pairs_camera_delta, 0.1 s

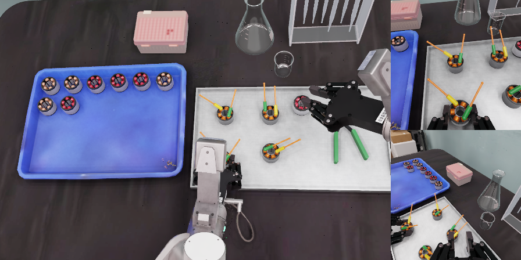R 198 -57 773, -68 -30 67, 59 -76 26, 21. L 52 57 886, 19 -55 82, 98 9 -17, 34. Camera 857, -12 -40 -91

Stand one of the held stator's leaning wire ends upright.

R: position x=+0 y=+0 z=+0 grip=-1 | L: position x=-2 y=-16 z=-31 rotation rx=+0.6 ry=+1.0 rz=+0.9 grip=-34
